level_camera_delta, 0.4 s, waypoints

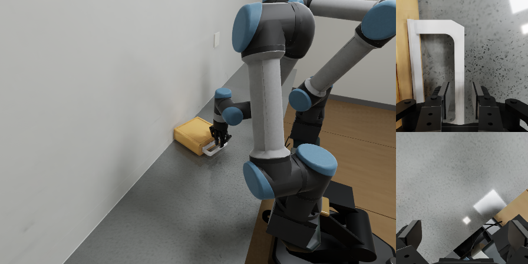R 351 376 1221, 1 100 -2, 93 0 37, 85. L 112 725 900, 0 100 0, 70 0 -71, 24. Camera 798, 0 59 81, 100 0 0

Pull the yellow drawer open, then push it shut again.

L500462501501500500540
